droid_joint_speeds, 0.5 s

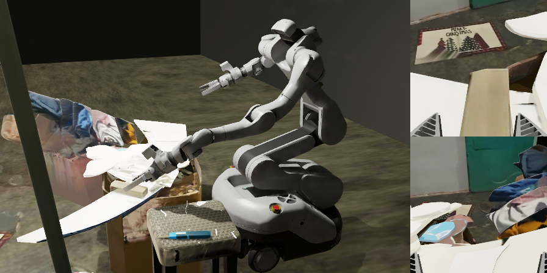R joints -153 0 50 -162 55 1 2, 257 -460 301, 89 -21 -40, -24 -97 -1, 119. L joints 14 -3 -6 -51 30 24 -43, 779 88 56, 65 -47 -60, -59 -81 0, 75. Camera 1025 1686 854, -32 -88 -34, -94 34 0

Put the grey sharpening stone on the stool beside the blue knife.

[0.00, 0.00, 0.00, 0.00, 0.00, 0.00, 0.00, 0.00, -0.06, 0.02, -0.01, 0.16, -0.02, -0.09, 0.03, 0.38]
